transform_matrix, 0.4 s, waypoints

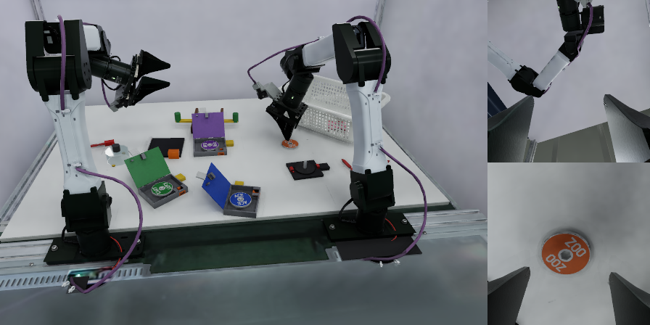R 407 -207 52, 20 28 -94, 87 -50 4, 78. L 374 161 255, 16 -89 -43, 93 0 36, 72. Camera -575 52 607, 82 -9 -56, -11 -99 0
right matrix: 0.457 0.866 0.202 0.407 0.822 -0.498 0.276 -0.207 0.339 0.040 -0.940 0.052; gripper: 0.078
left matrix: 0.316 0.935 0.163 0.374 0.456 0.000 -0.890 0.161 -0.832 0.356 -0.426 0.255; gripper: 0.072

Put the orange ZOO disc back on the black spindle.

right matrix: 0.469 0.867 0.169 0.402 0.815 -0.499 0.296 -0.206 0.341 -0.001 -0.940 0.041; gripper: 0.080
left matrix: 0.318 0.934 0.163 0.374 0.455 0.000 -0.890 0.161 -0.832 0.357 -0.425 0.255; gripper: 0.073
